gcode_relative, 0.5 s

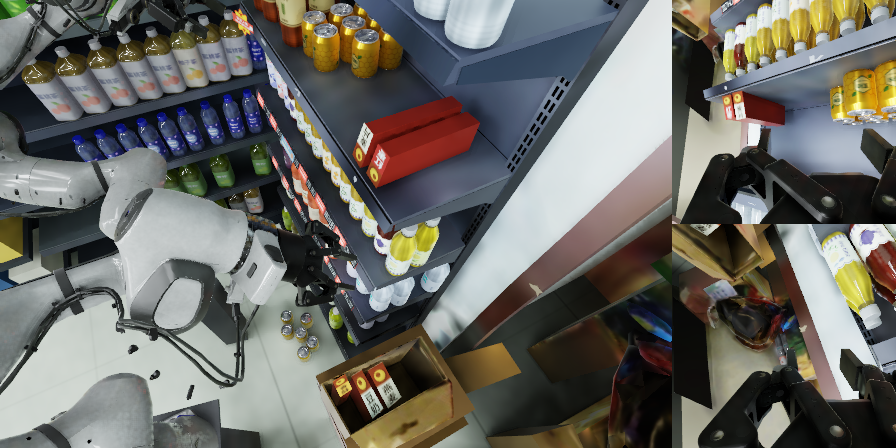R 432 -105 -13, 75 -10 -65, 32 91 24, 48. L 287 423 158, 77 -37 -52, 43 90 -1, 88. Camera 353 -344 545, 13 52 -85, 97 -24 0

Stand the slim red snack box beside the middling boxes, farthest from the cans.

T1 G91 G1 X-10.1 Y-43.3 Z-36.3 A4.3 B8.8 C-8.6 S48.4
